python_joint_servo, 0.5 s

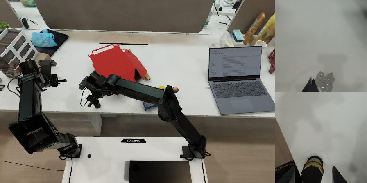R joints 64 134 121 -43 1 -1, 264 225 104, 25 49 -83, 89 -45 0, 45. L joints 29 74 58 -37 18 22, 329 421 162, 64 -1 -77, -1 -100 0, 0. Camera -177 4 869, 53 -1 -85, 0 -100 2
right.servo_j([1.113, 2.336, 2.115, -0.751, 0.023, -0.011])
right.gripper.move(0.045)
left.servo_j([0.499, 1.288, 1.016, -0.640, 0.321, 0.391])
left.gripper.move(0.000)

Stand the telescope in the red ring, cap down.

right.servo_j([1.112, 2.336, 2.127, -0.754, 0.012, -0.019])
right.gripper.move(0.009)
